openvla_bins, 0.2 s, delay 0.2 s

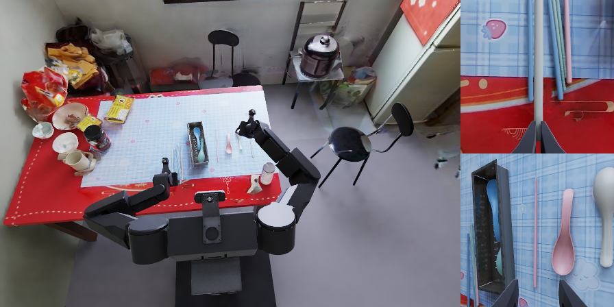R 47 -112 1318, -54 5 84, 82 22 52, 29. L -299 134 1274, 0 10 100, 99 -10 1, 3. Camera 1259, -1 -50 -87

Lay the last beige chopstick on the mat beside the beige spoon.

128 128 128 128 128 128 72 145 117 132 130 147 119 0
